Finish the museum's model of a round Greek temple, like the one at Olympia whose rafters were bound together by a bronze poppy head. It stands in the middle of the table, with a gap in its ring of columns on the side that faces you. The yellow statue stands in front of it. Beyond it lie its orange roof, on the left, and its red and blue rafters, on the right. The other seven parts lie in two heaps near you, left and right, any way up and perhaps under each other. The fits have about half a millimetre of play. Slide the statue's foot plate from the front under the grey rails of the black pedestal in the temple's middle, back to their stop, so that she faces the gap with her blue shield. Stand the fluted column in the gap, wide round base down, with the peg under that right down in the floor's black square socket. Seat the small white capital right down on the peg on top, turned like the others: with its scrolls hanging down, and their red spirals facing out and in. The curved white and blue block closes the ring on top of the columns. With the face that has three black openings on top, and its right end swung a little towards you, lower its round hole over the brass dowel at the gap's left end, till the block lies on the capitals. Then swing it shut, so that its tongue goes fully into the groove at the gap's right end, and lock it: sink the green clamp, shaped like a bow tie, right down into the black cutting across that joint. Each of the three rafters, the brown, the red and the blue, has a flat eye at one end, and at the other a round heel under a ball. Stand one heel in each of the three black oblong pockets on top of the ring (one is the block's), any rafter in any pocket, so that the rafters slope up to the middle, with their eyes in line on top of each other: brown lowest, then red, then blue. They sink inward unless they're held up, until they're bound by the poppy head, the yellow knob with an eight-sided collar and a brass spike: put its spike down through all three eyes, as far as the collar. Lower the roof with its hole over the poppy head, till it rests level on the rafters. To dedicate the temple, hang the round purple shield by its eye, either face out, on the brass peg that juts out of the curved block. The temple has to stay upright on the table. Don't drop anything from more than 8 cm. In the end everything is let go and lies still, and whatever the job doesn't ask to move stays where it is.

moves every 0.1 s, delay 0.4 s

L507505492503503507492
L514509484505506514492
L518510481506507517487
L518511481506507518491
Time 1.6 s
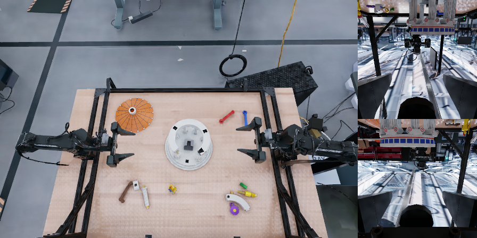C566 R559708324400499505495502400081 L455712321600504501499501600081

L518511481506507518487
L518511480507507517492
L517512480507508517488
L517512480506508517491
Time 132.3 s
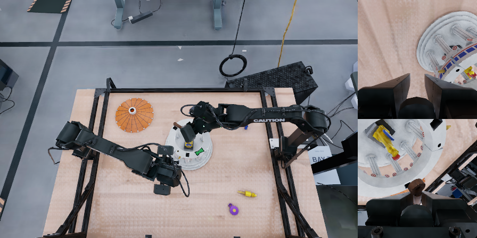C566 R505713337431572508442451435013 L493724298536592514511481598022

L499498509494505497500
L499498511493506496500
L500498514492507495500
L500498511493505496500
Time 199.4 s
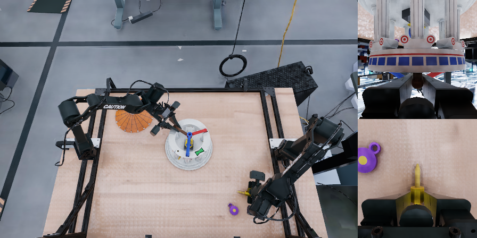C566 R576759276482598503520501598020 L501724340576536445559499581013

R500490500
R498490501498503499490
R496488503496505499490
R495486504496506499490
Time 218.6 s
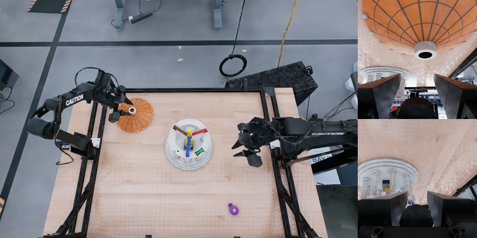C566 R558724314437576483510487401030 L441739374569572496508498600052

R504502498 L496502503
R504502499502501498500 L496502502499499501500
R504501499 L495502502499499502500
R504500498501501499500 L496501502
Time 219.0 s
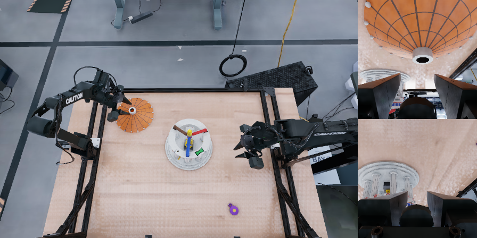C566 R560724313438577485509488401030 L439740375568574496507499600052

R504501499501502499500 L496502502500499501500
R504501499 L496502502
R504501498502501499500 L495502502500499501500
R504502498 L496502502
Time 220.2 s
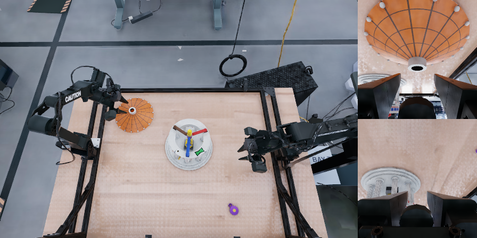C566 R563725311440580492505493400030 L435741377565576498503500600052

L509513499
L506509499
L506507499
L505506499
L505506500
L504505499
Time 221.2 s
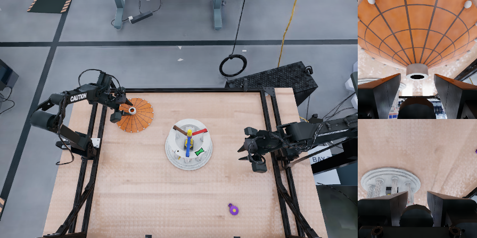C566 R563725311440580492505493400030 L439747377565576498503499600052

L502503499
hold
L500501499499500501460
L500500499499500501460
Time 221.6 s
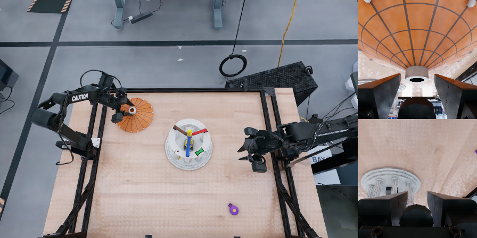C566 R563725311440580492505493400030 L441749377565576498504499600052

L500500499500500500460
L500500499500500500465
L500501499499500500465
L500500501500500500465
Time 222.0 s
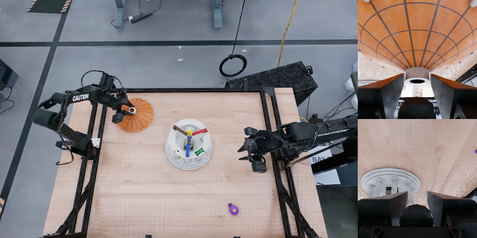C566 R563725311440580492505493400030 L441749377564577498503500600036

hold
hold
hold
hold
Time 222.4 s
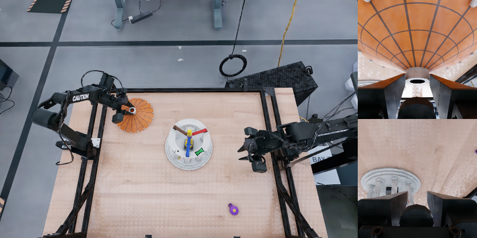C566 R563725311440580492505493400030 L441749377565576498503500600036

R500502494498501497506 L500494500
R501504489497502495506 L500488499
R503505487496503494500 L501484500
R503506487496502493500 L501484501
R503505488496502493500 L501484501
R502504489497502494507 L503485499
R502504490498502495507 L504486498500501500490
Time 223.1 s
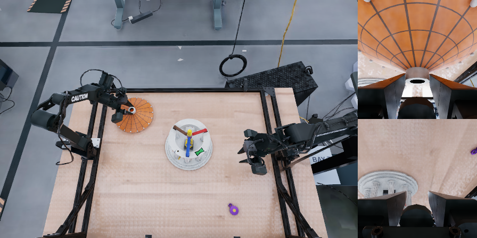C566 R564727308445583490502489401035 L441746377564577498503500600036

R502504490498502495505 L506486497
R502503490498502495500 L505486497
R502504490498502495500 L506485497501501500490
R502504491498502495500 L506485497
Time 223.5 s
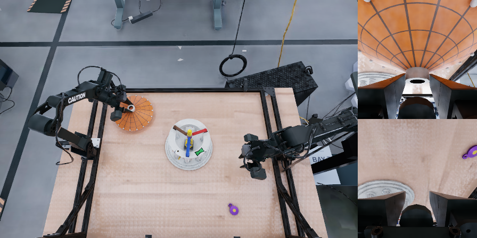C566 R565728303451586487499485401041 L442740376564577497504501600036

R501503492498502495500 L505486497501501501490
R501503491499502495507 L507487497501502500490
R502503490499502496507 L508489496
R502504491499502495505 L509489495500502500490
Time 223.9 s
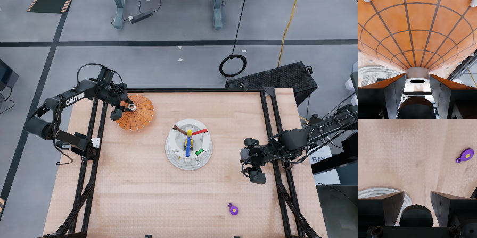C566 R565730299457589486495483402042 L444735375564577497505500600036

R501503491499502495500 L509489494
R502503490499502495500 L509488494500501501490
R502503490499502496500 L509489494500501501490
R502504491499502495500 L509489495501502500490
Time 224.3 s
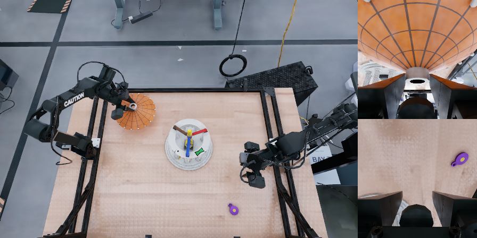C566 R566731296463592486492481402048 L447731373563577495507500600036

R501503493499502496500 L507491496
R502503493500502496506 L508491495
R502504492501503496506 L509490495500501501490
R502504490501503495500 L510489495
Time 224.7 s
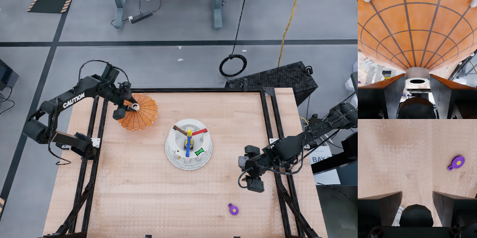C566 R567733292468594486488481402048 L450727371562578494509501600036

R502504490500502495500 L509489495500502500490
R502503491500502495500 L509489494
R502504491500502495500 L509489494501502500490
R502504490500503496500 L510489494
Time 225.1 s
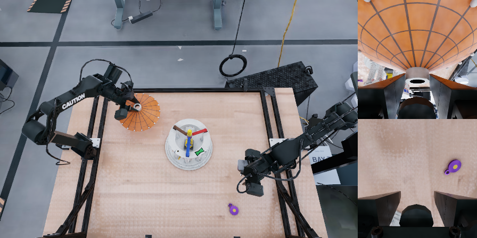C566 R567734288474596487484482403053 L454723369561579493511500599036

R501503492500503497500 L508491496
R501502492501502496500 L508490496501501500490
R502503492501502496500 L508489495
R502504491502503496500 L509489494500502500490
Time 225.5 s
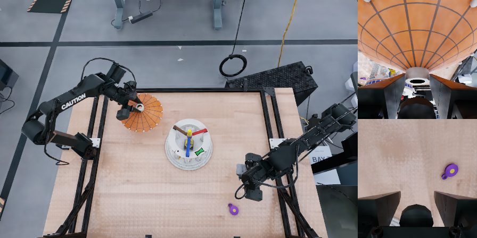C566 R568736285479597487480483403053 L457719366561579492513500599036

R502504490502503496500 L509489494
R502504490502503495500 L510489495
R502504490501503495500 L510489494500502500490
R502504490501503496500 L509489494
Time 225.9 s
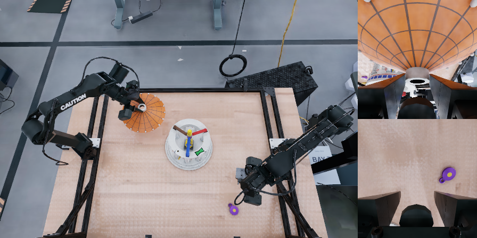C566 R569737281484598489476486404053 L461716364560579491514500599036

R502503492501502497500 L507491495
R501503493502502497500 L508491496501501500490
R502503492502503496500 L509490495
R502504490502503496500 L509490494500502500490
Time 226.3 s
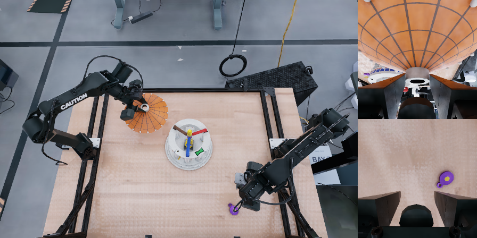C566 R569738277490599492472489405053 L464712362560580490517500599036

R502504490503503496500 L509489494
R502504490503503496500 L510489494
R502504491503503496500 L510489494501502500490
R502504490503503496500 L510489495
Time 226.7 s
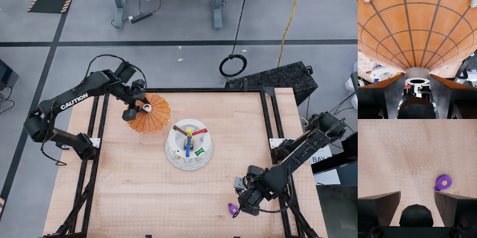C566 R570740274494600495468493405053 L468708360559580489518500598036

R502503492502502497500 L507491496
R501502497 L507491495500501499490
L508490495
L510489495500502499490
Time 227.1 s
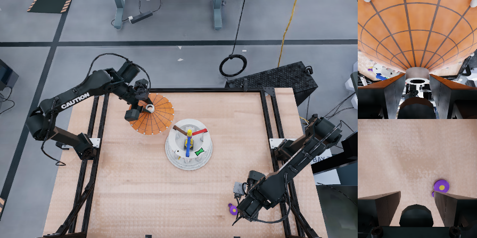C566 R570741270499600499465499406053 L472705358559580488520500598036

L510490494
L509490494
L509489494501501500490
L509488494
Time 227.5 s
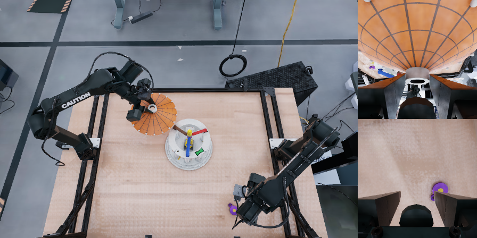C566 R571742269501600500464500407053 L475701355559580487521500598036

L508491495500502500490
L508491495
L509490495
L510488494500501499490
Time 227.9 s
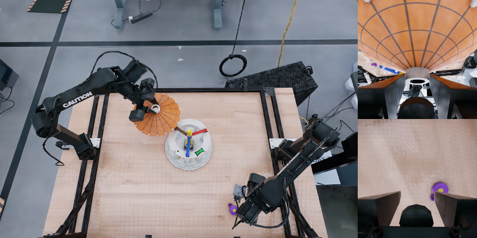C566 R571742269501600500464500407053 L479697353559580487523499597036

L509488494500502499490
L509489494
L509489495
L510489494500501499490
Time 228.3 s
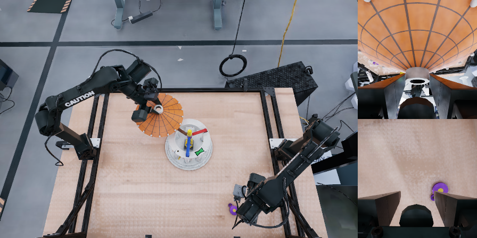C566 R571742269501600500463500407053 L482694351558580485525500597036

L508491496
L508493495500501499490
L510493493
L511492493500502499490
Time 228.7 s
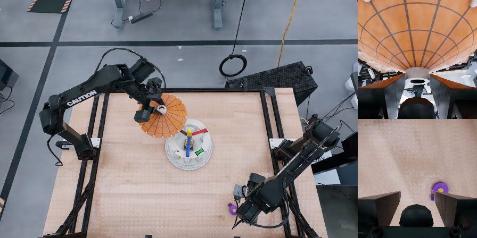C566 R571742269501600500463500407053 L486690348558580484526500596036

L511491493
L511491493
L511492492500502499490
L511492493
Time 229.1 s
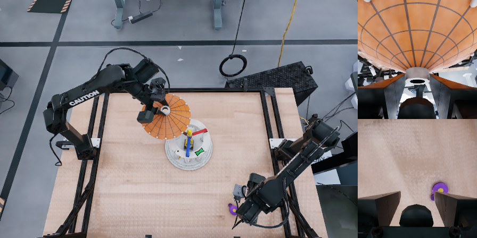C566 R571742269501600500463500407053 L490688346559579483528500596036

L508494495
L509497494500501499490
L511500493
L513502492499502500490
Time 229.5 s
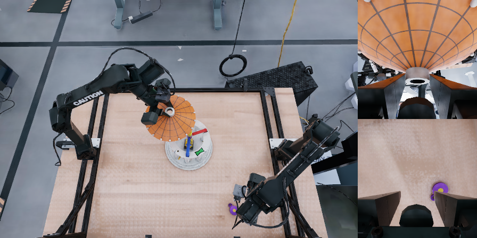C566 R571742269501600500463500407053 L494685343559579482530499595036

L513500492
L513501493500502499490
L512500492
L511500493500502499490
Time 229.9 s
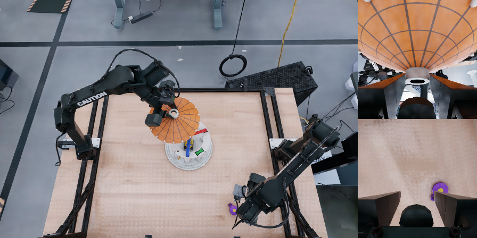C566 R571742269501600500463500407053 L498685340559579481532500595036

L509500494
L508501495
L508502496500501499490
L507502496
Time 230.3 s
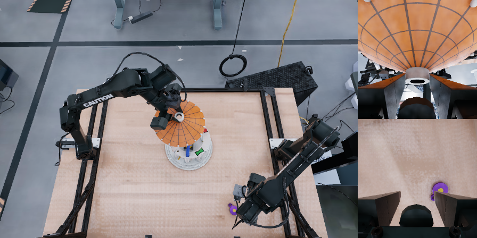C566 R571742269501600500463500407053 L503686337559578479534500594036

L507502496
L506501496499501499490
L505501497
L505501497
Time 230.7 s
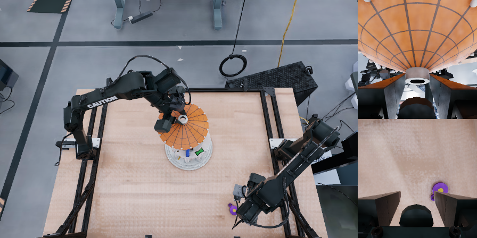C566 R571742269501600500463500407053 L506687336559578478535500594036

L504501498
L504501498
L504501497500501499490
L504501498
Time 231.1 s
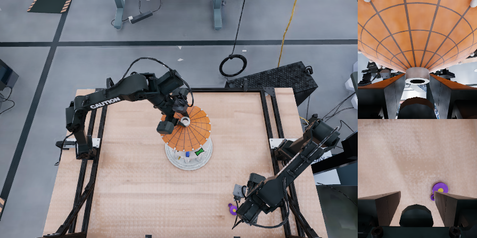C566 R571742269501600500463500407053 L508688334559577477536500593036

L504501498
L504501498
L504501497
L504502497500501499490
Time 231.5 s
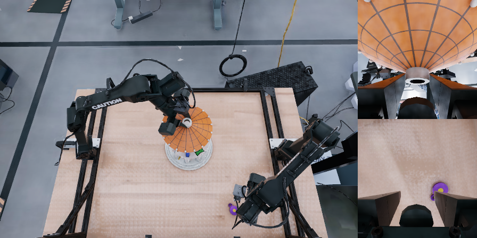C566 R571742269501600500463500407053 L510689334559577477536500593036

L504501497
L503501499
L502499499
hold
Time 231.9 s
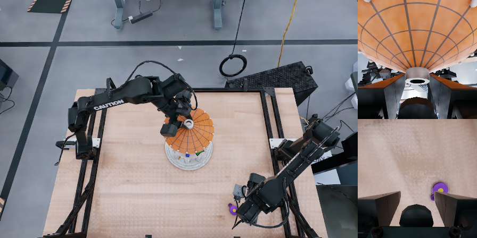C566 R571742269501600500463500407053 L511690332559577476537500593036

hold
hold
hold
hold
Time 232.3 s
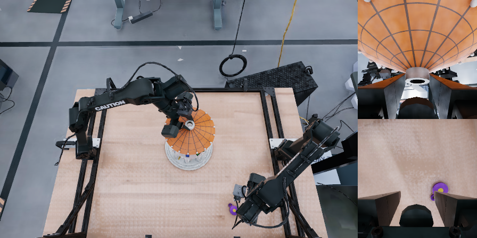C566 R571742269501600500463500407053 L512691332559577476537500593036

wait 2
L500509500
L500522501
L501527501
L501527501
L500522501
L500517500
L500514500
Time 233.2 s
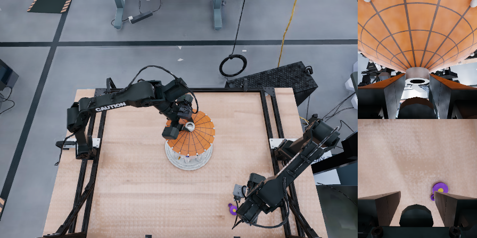C566 R571742269501600500463500407053 L512698332559577476537500593036

L500514500
L500513500
L500511500
L500509500
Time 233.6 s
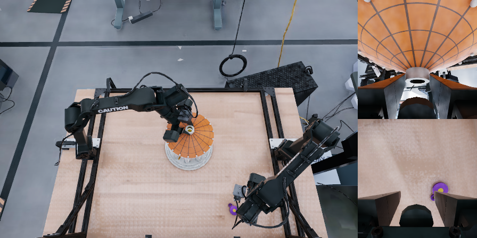C566 R571742269501600500463500407053 L512705332560577476537500593036

L500505500
L500504500
L500504500
L500505500
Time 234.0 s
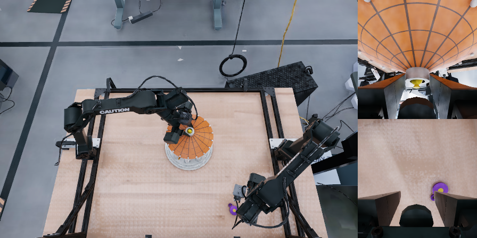C566 R571742269501600500463500407053 L512709332560577476537500593036

L499505500
L500505500
L500504500
hold
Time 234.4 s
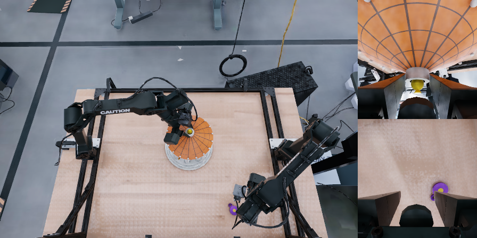C566 R571742269501600500463500407053 L512711332560577476537500593036

hold
hold
hold
hold
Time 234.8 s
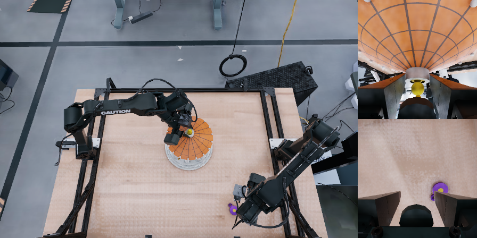C566 R571742269501600500463500407053 L512712332560576476537500593036

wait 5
R497503497500499500500 L500500500500501499514
R493506492500497500500 L500500501500500499511
R490507490500496501500 L500500500500500500510
R490508491500496500500
R491507491500496500500
R491508491500496500500
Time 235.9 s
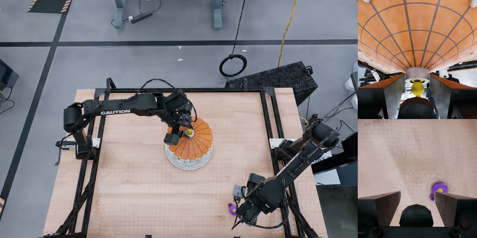C566 R570743268501600500465500406053 L512713332560576476538500593045

R491508491500496501500
R491508491500496500500
R491508491500496500500
R491508491500495500500
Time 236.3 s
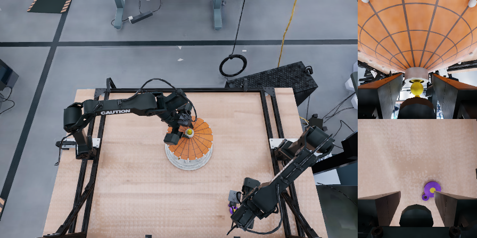C566 R566746264501600500470500405053 L512712332560576476538499593045

R490508491500496500500
R492506492499497500500
R495508495 L496496501
R498511498 L492491503
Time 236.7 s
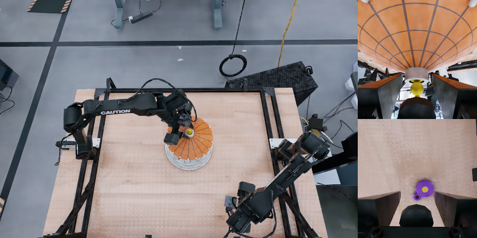C566 R562749261501600500476500403053 L512712332560576476538499593045

R499513499501499500500 L490488503
R499512499 L491487504
R499507499 L494492502
R500506500 L492497499500499501500
